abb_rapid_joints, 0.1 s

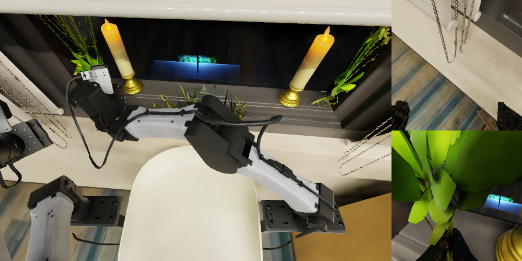R joints 69 151 125 13 46 16, 354 287 160, 91 38 -16, 37 -92 -11, 7. L joints 36 23 40 -63 0 0, 132 404 184, 56 40 -72, 58 -82 0, 74. Camera -79 -23 573, 54 2 -84, 2 -100 -1
T_ROB_R: MoveAbsJ [69.4,150.6,124.8,12.9,45.5,16.0], vmax, fine, tool0;
T_ROB_R: g_MoveTo 7.1;
T_ROB_L: MoveAbsJ [35.5,22.7,40.1,-63.5,0.3,-0.4], vmax, fine, tool0;
T_ROB_L: g_MoveTo 74.2;

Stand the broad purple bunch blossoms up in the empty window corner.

T_ROB_R: MoveAbsJ [68.2,152.2,127.5,11.1,43.7,16.1], vmax, fine, tool0;
T_ROB_R: g_MoveTo 0.0;
